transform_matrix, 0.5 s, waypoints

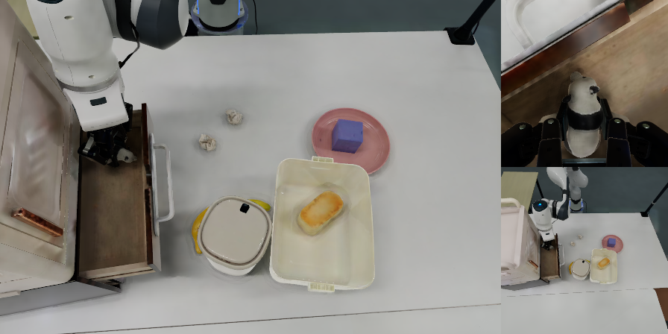R 720 -160 152, 16 -11 -98, 93 -31 19, 35. Camera 1023 96 746, -43 2 -90, -1 100 3
matrix: 0.325 0.932 0.160 0.720 0.944 -0.311 -0.106 -0.160 -0.049 0.185 -0.981 0.152; gripper: 0.035

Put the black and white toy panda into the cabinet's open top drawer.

matrix: 0.327 0.931 0.160 0.716 0.943 -0.312 -0.114 -0.160 -0.056 0.188 -0.980 0.149; gripper: 0.000
